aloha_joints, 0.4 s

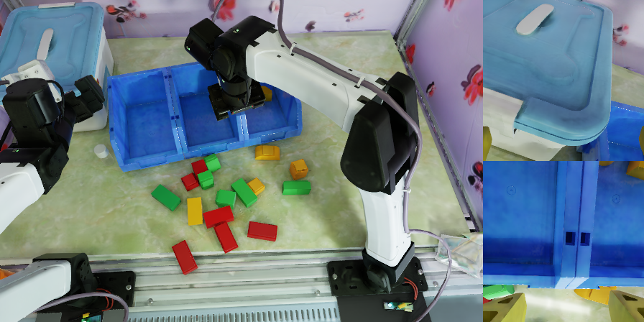R joints 44 117 111 -70 14 25, 349 -26 148, 32 -2 -95, 28 -95 11, 49. L joints -2 63 34 9 -14 -19, 368 334 198, 92 22 -33, 30 -93 22, 93. Camera -106 -15 707, 50 -2 -87, -5 -100 0
[-0.032, 1.094, 0.589, 0.164, -0.250, -0.332, 1.00, 0.767, 2.039, 1.931, -1.227, 0.247, 0.439, 0.53]

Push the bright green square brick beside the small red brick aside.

[-0.032, 1.094, 0.589, 0.164, -0.250, -0.332, 1.00, 0.915, 1.955, 1.807, -1.211, 0.189, 0.574, 0.63]
